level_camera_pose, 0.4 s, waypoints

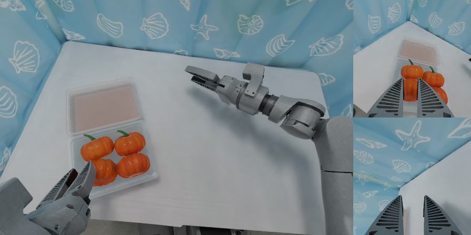R 90 473 386, -74 31 60, 46 88 11, 54. L -184 431 63, -10 74 66, 89 -23 39, 34. Camera 560, 7 90 43, 100 -7 0
R523618347426531560546588511054 L454608266490574566589477539034

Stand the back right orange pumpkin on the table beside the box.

R556612340447537576568572513054 L465612290501573568571451551030
